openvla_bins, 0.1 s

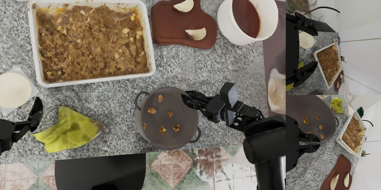R 160 5 850, -70 -32 64, 64 -67 37, 8. L -329 -10 586, 0 -73 68, 94 24 26, 105. Camera 852, 31 -10 -95

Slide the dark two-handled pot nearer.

116 127 124 132 126 116 0 128 128 128 128 128 128 255
